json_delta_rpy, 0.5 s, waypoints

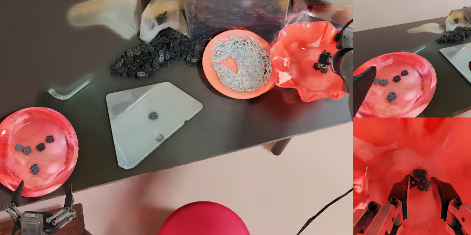R 712 -467 46, 41 -2 -91, -27 -96 -10, 29. L 419 218 146, 95 -12 -28, -12 -99 1, 100. Camera 147 -53 1376, 31 -2 -95, -5 -100 0

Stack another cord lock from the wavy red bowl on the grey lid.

{"right": {"position": {"x": 8.9, "y": -1.0, "z": -25.7}, "rotation": {"roll": 1.8, "pitch": -0.7, "yaw": 1.3}, "grip": 0.14}}
